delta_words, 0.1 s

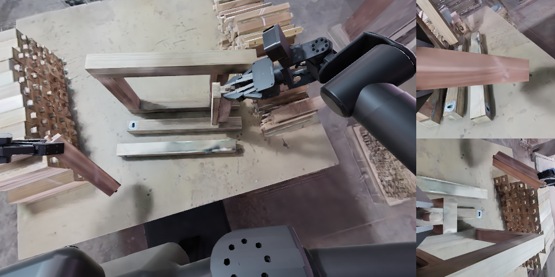R 63 439 245, -82 57 -3, -4 1 100, 20. L -380 449 96, 69 71 18, -72 62 32, 45. Camera 725, 1 97 25, 100 -1 0

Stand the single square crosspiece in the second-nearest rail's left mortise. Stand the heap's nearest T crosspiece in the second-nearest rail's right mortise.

R left 2 down 2 tipaway 0 close 20 L right 10 up 7 away 12 tipaway 3 cw 3 close 45
